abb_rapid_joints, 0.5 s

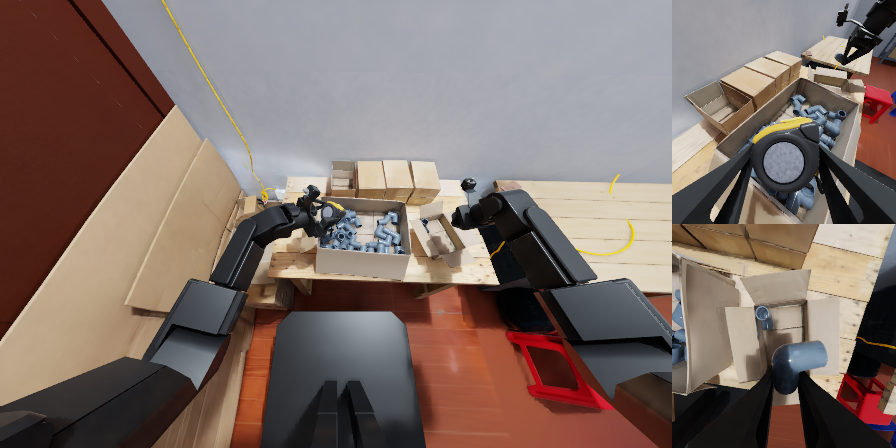R joints -10 36 11 -88 -37 1 77, 518 -365 151, 25 3 -97, 16 -99 1, 25. L joints 10 -14 -15 85 21 -45 -30, 533 45 188, 45 -78 -43, -85 -52 4, 67. Torso joints 85. Base. Camera 217 24 670, 50 0 -87, 0 -100 0
T_ROB_R: MoveAbsJ [-9.7,36.3,11.4,-88.1,-36.5,1.2,76.6], vmax, fine, tool0;
T_ROB_R: g_MoveTo 24.7;
T_ROB_L: MoveAbsJ [10.0,-14.0,-15.3,85.3,20.9,-44.8,-30.0], vmax, fine, tool0;
T_ROB_L: g_MoveTo 66.9;
Set_torso [85.0];
Set_base [0.0,0.0,0.0];

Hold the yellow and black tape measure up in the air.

T_ROB_R: MoveAbsJ [-9.3,36.7,11.4,-88.2,-36.8,1.2,76.4], vmax, fine, tool0;
T_ROB_R: g_MoveTo 9.7;
T_ROB_L: MoveAbsJ [10.2,-13.7,-15.3,85.3,20.9,-44.9,-30.0], vmax, fine, tool0;
T_ROB_L: g_MoveTo 44.6;
Set_base [0.0,-0.1,0.0];
